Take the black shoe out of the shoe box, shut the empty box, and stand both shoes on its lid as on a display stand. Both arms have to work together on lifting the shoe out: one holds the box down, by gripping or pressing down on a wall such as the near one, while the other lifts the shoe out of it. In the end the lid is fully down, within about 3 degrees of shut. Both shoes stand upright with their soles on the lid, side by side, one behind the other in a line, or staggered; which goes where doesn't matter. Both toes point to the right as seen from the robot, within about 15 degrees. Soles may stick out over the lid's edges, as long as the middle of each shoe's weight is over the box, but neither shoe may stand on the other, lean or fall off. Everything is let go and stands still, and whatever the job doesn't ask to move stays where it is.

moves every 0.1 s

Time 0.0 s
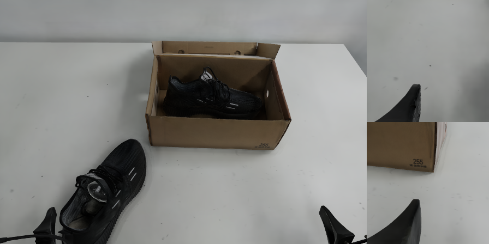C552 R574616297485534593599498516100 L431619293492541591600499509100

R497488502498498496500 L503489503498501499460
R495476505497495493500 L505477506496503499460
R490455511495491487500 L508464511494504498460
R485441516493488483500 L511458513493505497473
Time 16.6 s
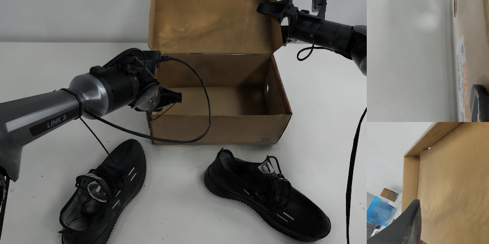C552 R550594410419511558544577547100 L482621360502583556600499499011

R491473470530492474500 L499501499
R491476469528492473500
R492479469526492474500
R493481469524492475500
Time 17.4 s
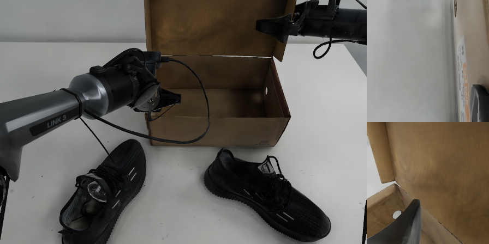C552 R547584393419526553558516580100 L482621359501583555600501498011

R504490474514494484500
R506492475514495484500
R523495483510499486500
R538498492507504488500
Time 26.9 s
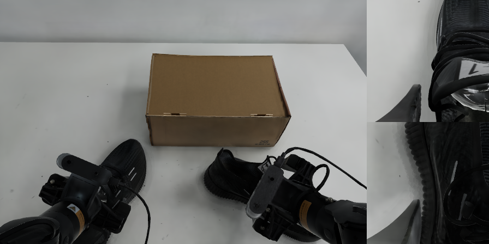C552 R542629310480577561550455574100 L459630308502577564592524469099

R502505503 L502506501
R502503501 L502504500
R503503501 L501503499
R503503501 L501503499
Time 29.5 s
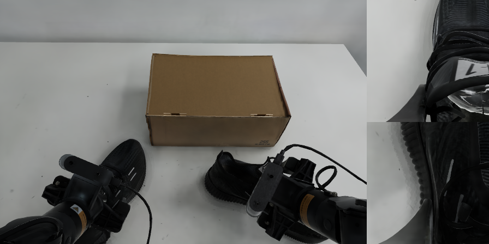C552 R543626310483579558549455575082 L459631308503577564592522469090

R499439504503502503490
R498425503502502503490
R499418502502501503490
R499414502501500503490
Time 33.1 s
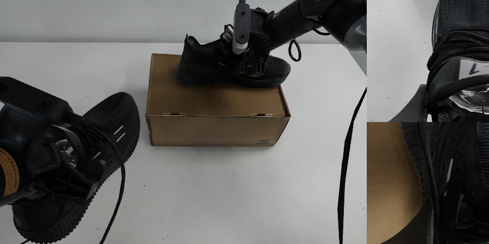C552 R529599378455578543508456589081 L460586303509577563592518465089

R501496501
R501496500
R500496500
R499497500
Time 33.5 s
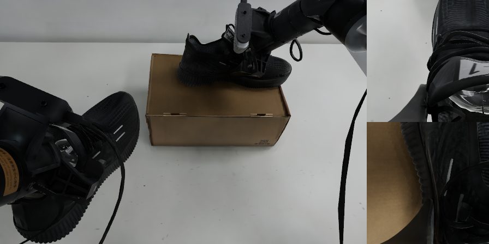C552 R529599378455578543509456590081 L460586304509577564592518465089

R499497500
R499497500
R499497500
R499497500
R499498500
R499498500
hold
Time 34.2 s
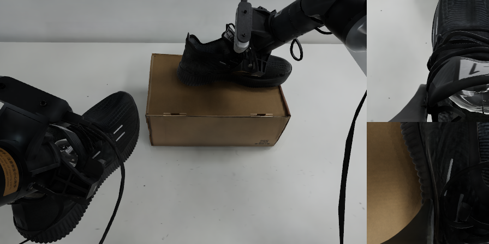C552 R529599378455578543509456589081 L460586304509577564592518465089

hold
hold
R499499501501499500521
R499499501501499500521
R499500500501500500516
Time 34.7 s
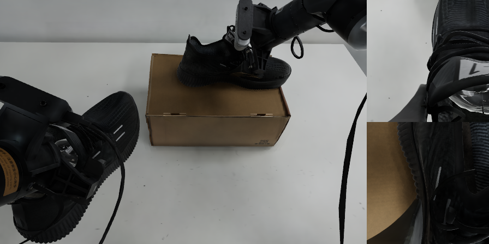C552 R529596378454577544509454588098 L460586304509577564592518465089

R500505500
R501510501
R501512499497500498500
R501511499497499498500
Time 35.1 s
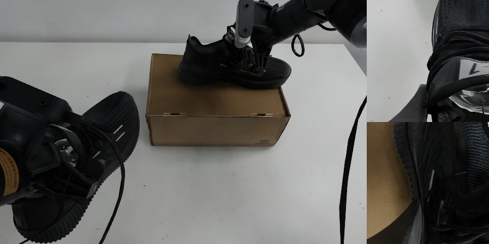C552 R529595378454576545509453588099 L460586304509577564592518465089

R501510499
R500508499
R505494494499500499500 L506499505500504500490
R509481489 L512499511500508500490
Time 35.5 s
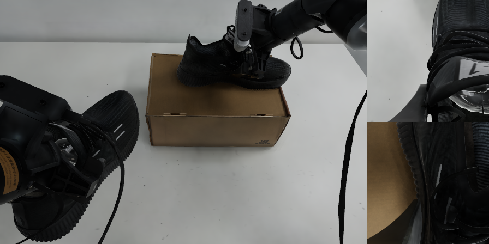C552 R529597378454578544508455589099 L460586304510576564592518465089

R516464483501501501500 L522499521500516501490
R522451478502501501500 L532498528500522501490
R534447476504503501500 L538499533500526501490
R542449476506504501500 L541498535501527501490
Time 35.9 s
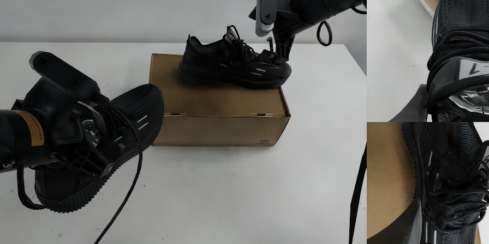C552 R537583371455576547509452587099 L469586314522577560581519445089

R556458478508506501500 L542497536501528500490
R566467479510506501500 L543496537502528500490
R567474481510506501500 L546495540501530499490
R564476484510506500500 L548495542501532499490
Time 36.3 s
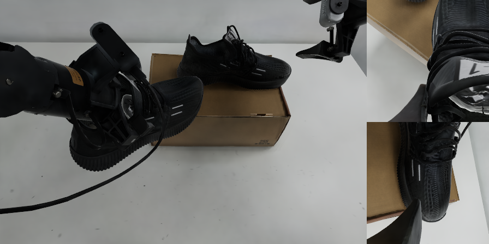C552 R559572365459571557516444581099 L482586327538578550560521423089

R549479488509505500500 L553495546501536499490
R536483490508503501500 L556496547501539500490
R518490493505501501500 L555498544501538500490
R507494496 L552499540502535499490
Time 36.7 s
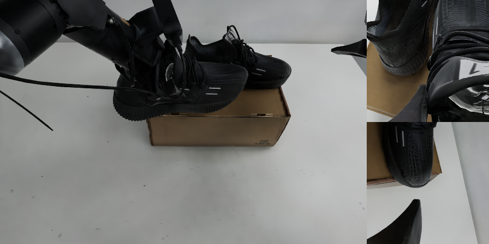C552 R571568363461567564518438576099 L498586346554577534524524406089

R501495498 L538511529501527498490
R500496498 L525523519499520498490
R500496498 L513529508496512499490
R500496499 L507529502495508499490
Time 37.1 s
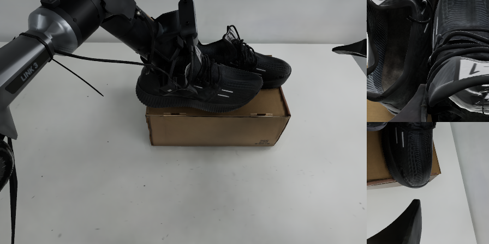C552 R571568362461566564519438576099 L505594354558578523505524403089

R500498499 L505521498496505498490
L504516496497503497490
L505508496498502497490
L505503497498501497490
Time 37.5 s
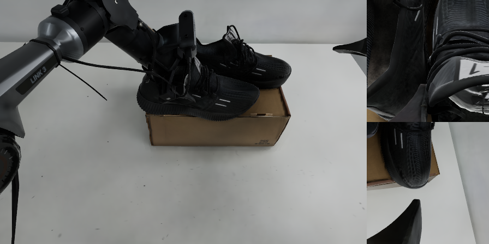C552 R571567362461566564519437576099 L505599354558579520503523403089

L505500497498501496490
L505500496498501497490
L505500496498501497490
L505500497498501497490
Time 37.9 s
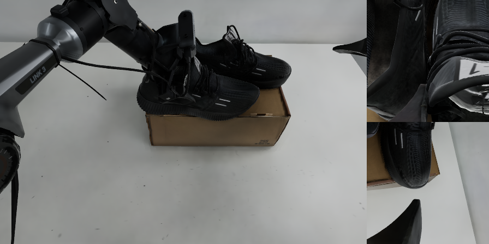C552 R571567362461566564519437576099 L505599354559578520503522403089

L504500497499501497490
L503500497
L503500498
L503501498
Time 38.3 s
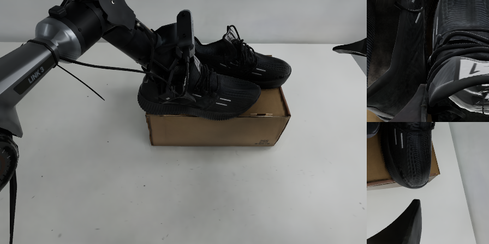C552 R571567362461566564519438576099 L505599354560577519503522403089

L502501498
L502501498
L502501498
L502501498
L502501498
L501500499
L501500499
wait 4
L501500499499500500514
L501500499499500500512
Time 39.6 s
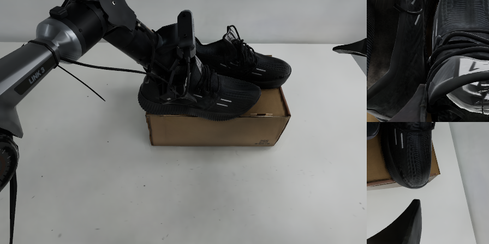C552 R571567362461566564519438576099 L506599354561577519503522402094

L500500499499500500510
L496501502
L494502503
L495503502
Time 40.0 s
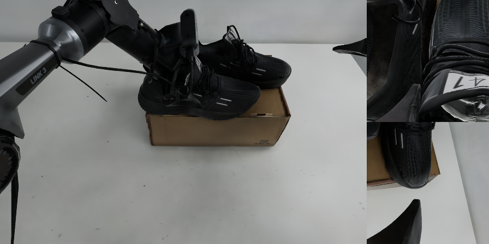C552 R571567362461566564519438576099 L507598353562576519503522402099

L495503502
L496503501
L491494499501499501500
L486483498503498500500
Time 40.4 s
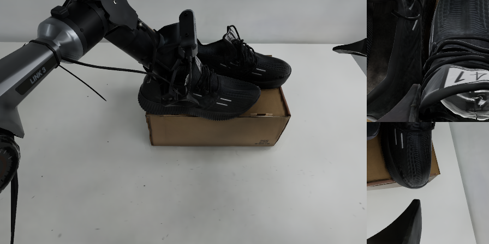C552 R571567362461566564519438576099 L506598353561577519503522402099

L479468495505496498500
L474456492507495497500
L467454486508495497500
L462456480508494497500
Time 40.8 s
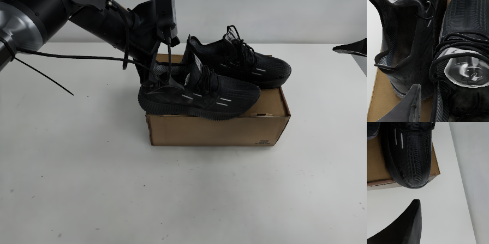C552 R571567362461566564519438576099 L497584351562573528509529405099

L458468473507495497500
L457479468507496497500
L465488472506497498500
L473492478505498498500
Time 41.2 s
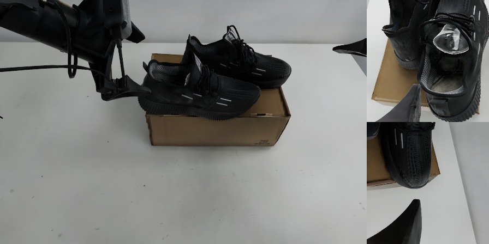C552 R571567362461566564519438576099 L484578342562571535514534407099

L486494489504499499500
L495496496503499499500
L499497499
L500498499
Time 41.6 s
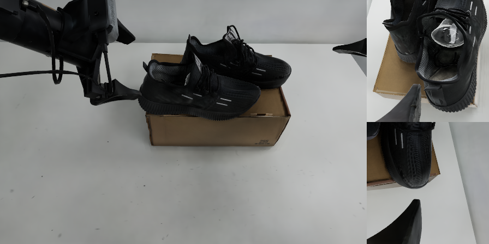C552 R571567362461566564519438576099 L480577340561570537516535408099

L501498499
L501498500
L501498501
L501498501
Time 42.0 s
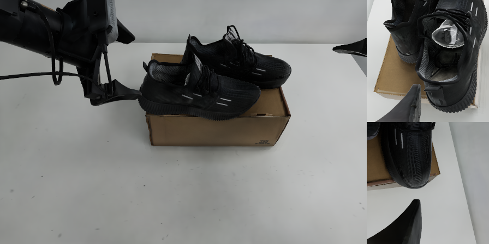C552 R571567362461566564519438576099 L480576339562569538516536408099

hold
hold
hold
hold
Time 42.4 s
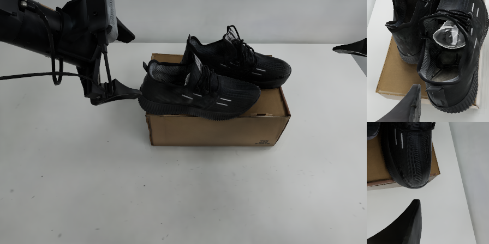C552 R571567362461566564519438576099 L480576340562569538516537408099

hold
hold
hold
hold
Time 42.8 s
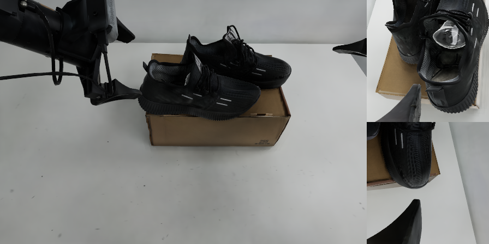C552 R571567362461566564519438576099 L480576340562569538516537408099

hold
hold
hold
hold
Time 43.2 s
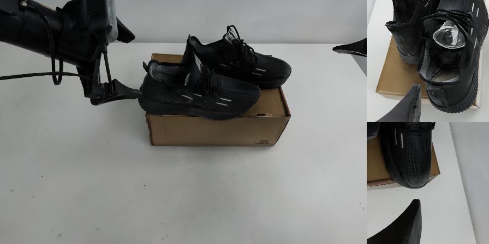C552 R571567362461566564519438576099 L480576340562569538516537408099

hold
hold
hold
hold
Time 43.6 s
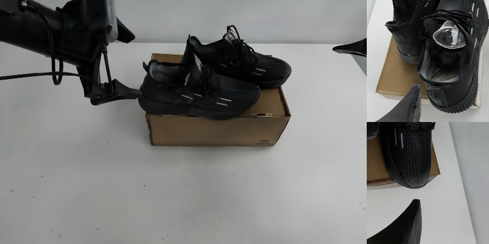C552 R571567362461566564519438576099 L480576340562569538516537408099

done
